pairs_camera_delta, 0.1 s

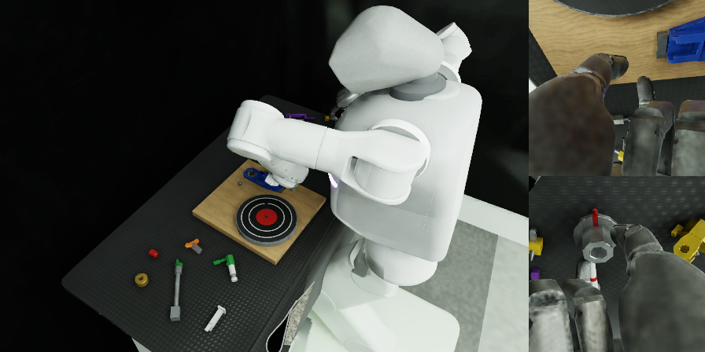R 330 -240 1691, -2 70 71, 89 33 -30, 37, tips -45 -74 198, -41 -117 197, -21 -77 97, -3 -80 91, 17 -87 79. L 91 31 1378, -12 68 72, -5 -73 68, 19, tips -42 87 193, -41 112 193, -20 80 101, 0 82 92, 19 85 84. Camera 1086, 1 -70 -71

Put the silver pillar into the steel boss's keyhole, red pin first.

R: position x=-1 y=+4 z=+4 grip=+2 thumb thumb_x=+0 thumb_y=+0 thumb_z=+0 index index_x=+0 index_y=+0 index_z=+0 | L: rotation rx=+0.0 ry=-0.1 rz=+0.0 grip=-1 thumb thumb_x=+0 thumb_y=-1 thumb_z=+0
